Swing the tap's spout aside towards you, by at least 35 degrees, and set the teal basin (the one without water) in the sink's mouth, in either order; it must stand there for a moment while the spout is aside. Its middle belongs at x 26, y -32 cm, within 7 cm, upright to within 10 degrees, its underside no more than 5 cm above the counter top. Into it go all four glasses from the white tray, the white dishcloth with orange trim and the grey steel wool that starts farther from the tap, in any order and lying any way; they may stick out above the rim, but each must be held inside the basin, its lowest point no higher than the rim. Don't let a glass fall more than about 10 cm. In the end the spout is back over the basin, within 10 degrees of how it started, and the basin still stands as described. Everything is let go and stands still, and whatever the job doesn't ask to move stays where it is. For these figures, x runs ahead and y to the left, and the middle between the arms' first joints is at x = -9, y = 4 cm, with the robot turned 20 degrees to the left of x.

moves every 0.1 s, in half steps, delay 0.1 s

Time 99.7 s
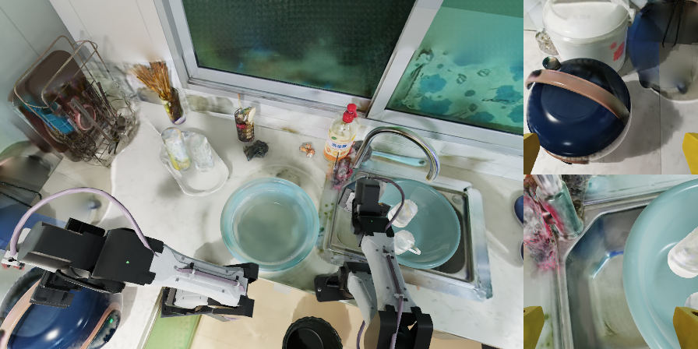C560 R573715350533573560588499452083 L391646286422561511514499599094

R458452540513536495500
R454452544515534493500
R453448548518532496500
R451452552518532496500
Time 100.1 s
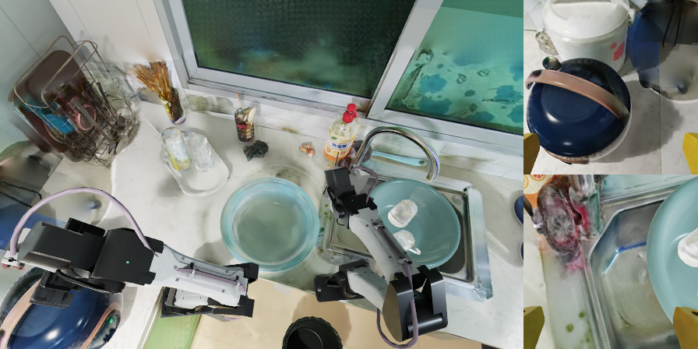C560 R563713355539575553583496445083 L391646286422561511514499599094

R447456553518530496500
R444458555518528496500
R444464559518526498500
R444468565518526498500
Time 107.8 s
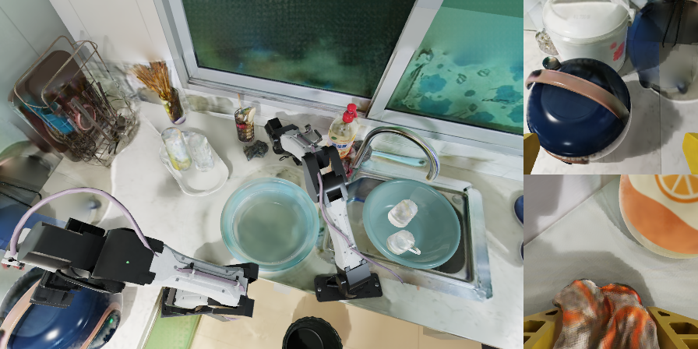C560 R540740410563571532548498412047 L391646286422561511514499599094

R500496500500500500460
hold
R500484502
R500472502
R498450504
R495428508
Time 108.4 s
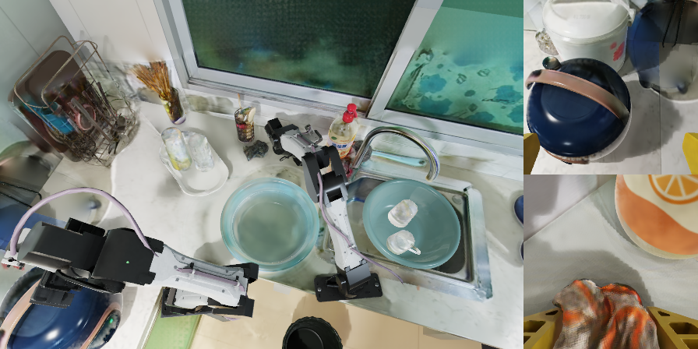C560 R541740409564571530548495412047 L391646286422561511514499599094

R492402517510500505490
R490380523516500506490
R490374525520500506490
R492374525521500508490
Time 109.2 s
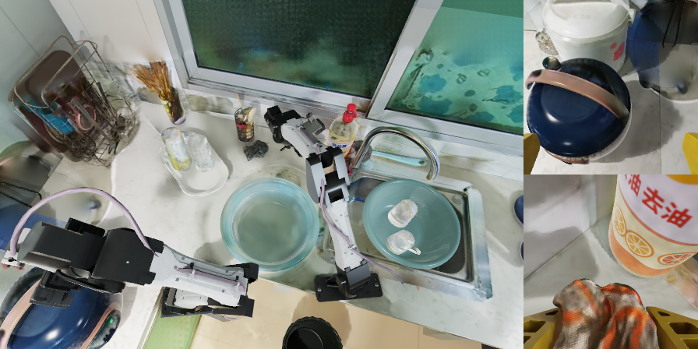C560 R541725409564571528548492412046 L391646286422561511514499599094

R495448514516500506490
R495448512514500503490
R495452512514500503490
R497464510510500503490
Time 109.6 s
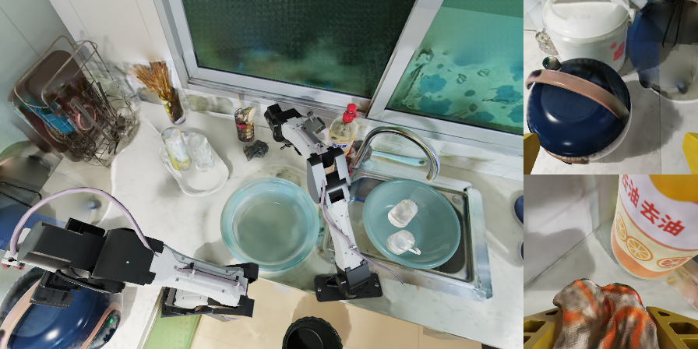C560 R540722410563571530548495412046 L391646286422561511514499599094

R500482504
hold
R500504500
R500506498
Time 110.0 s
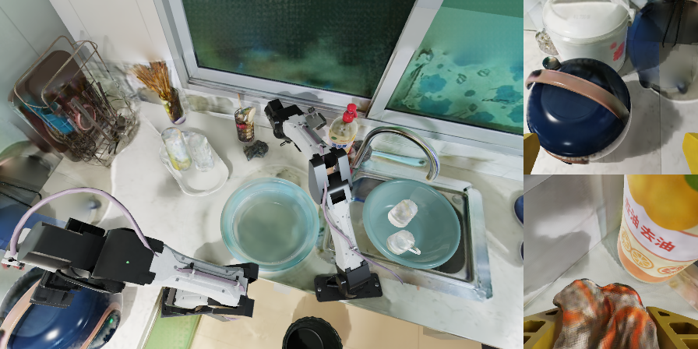C560 R540718411562571533548499412046 L391646286422561511514499599094

R500504500
R500504500
R500504500
R500504500
R500506500
R500506500
R500506498
R497504488
R496502476498498500490
R494498453498496500490
R490490441500494500490
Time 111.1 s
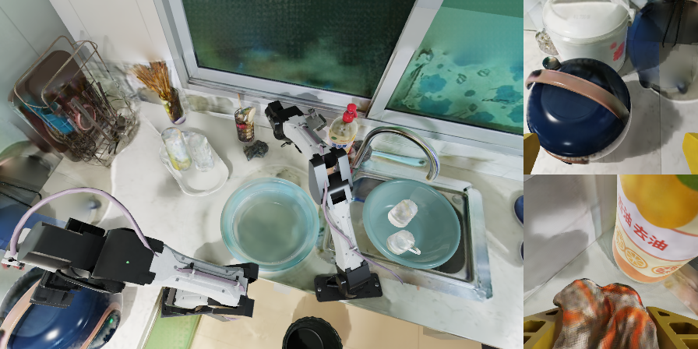C560 R541719408563571531548496412046 L391646286422561511514499599094

R479476428504492502490
R472472419506490503490
R476476413504490502490
R482482414504490502490
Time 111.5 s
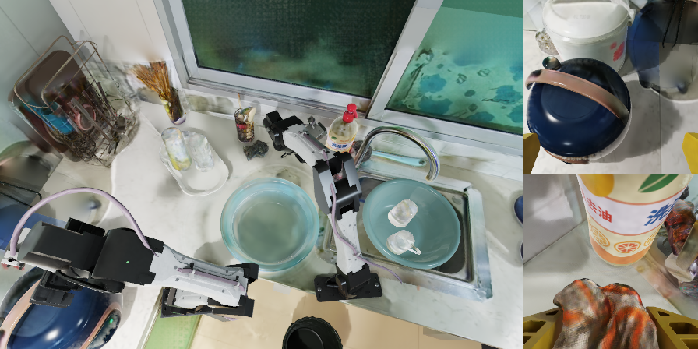C560 R539716397562571534552496415046 L391646286422561511514499599094

R494488413504492502490
R503492410504492502490
R508492412502492502490
R518494415502490502490
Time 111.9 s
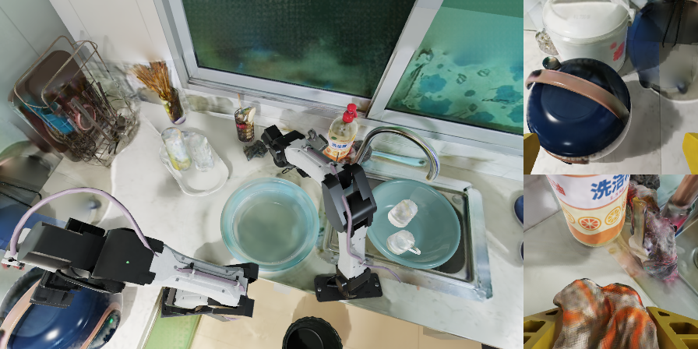C560 R538713383559571538557497418046 L391646286422561511514499599094

R526498418502490502490
R532502419500490500490
R540506423498488500490
R547512428498486500490
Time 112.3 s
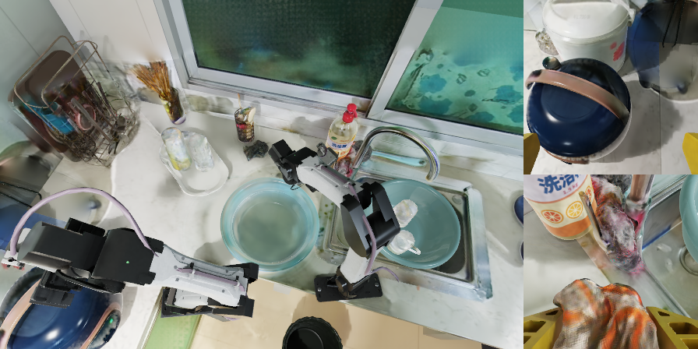C560 R543711370557571542560500420046 L391646286422561511514499599094

R553514431496486498490
R557516433492486497490
R564518436492486497490
R562520438490486497490
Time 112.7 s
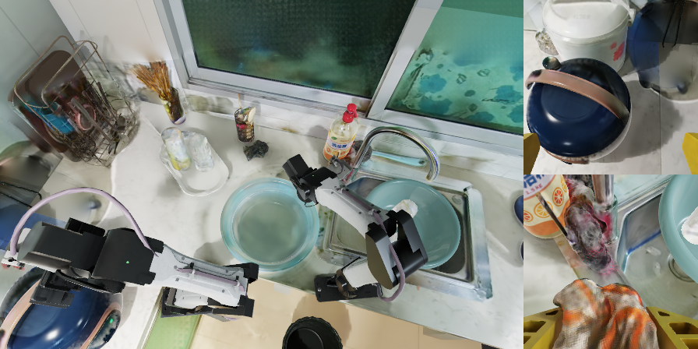C560 R552710360554569548565502424046 L391646286422561511514499599094

R564526440488484497490
R566532444488484499490
R565536446488482499490
R565540452486480499490
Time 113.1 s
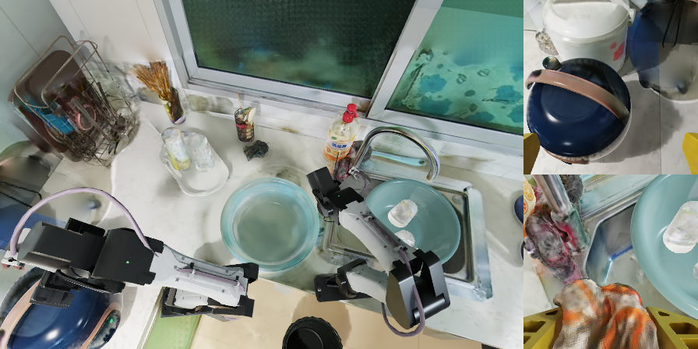C560 R564711351552568551567504426046 L391646286422561511514499599094

R564544460484478498490
R562548464482476498490
R559554474482472498490
R556560485484468500490
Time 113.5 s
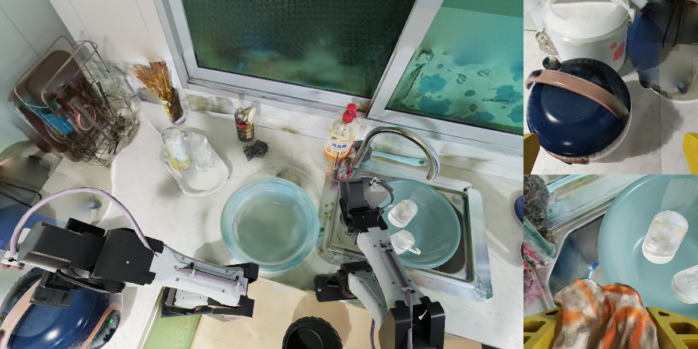C560 R579713345553567552568504426046 L391646286422561511514499599094

R549564491482466500490
R544568498482464502490
R542568506485462505490
R541566508487462507490
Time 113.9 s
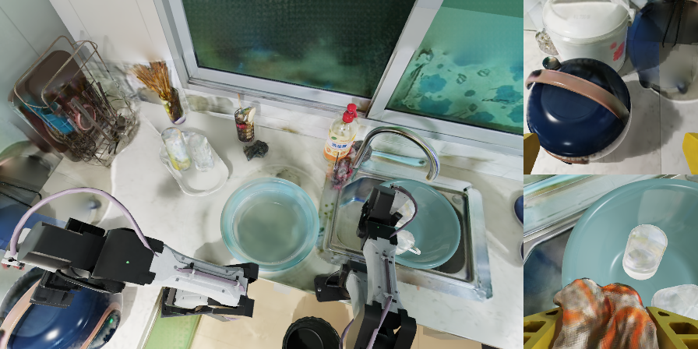C560 R593717343553566553570501429046 L391646286422561511514499599094

R535572507485462511490
R535568513491462511490
R535564515495464510490
R535560515497466510490
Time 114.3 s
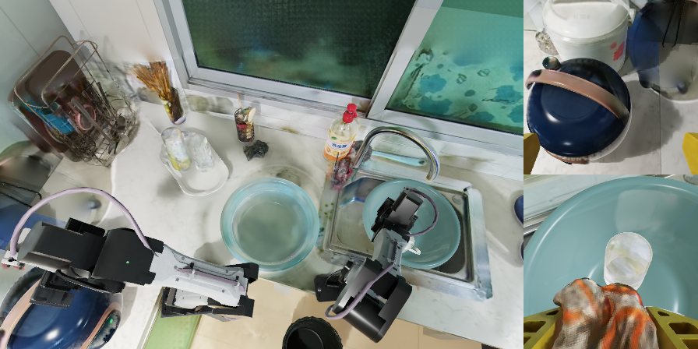C560 R607725343549569553575497433046 L391646286422561511514499599094

R536556518499468510490
R542544524501468508490
R525518529506472505490
R521512534508476503490
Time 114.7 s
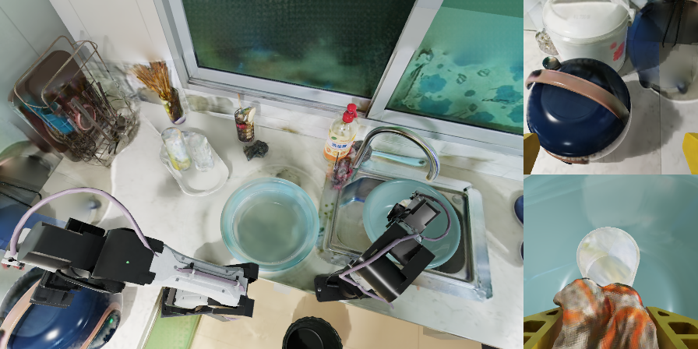C560 R616734343543573553579498439046 L391646286422561511514499599094

R523514536510480503490
R521516532508484505490
R515516530508486505490
R511512531508486503490
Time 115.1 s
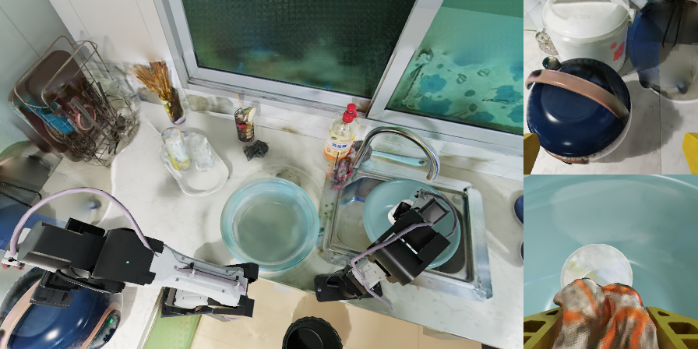C560 R622737346540573555582498443046 L391646286422561511514499599094

R511510531508488505490
R507510527508490505490
R502506522508490505490
R500508522508490505490
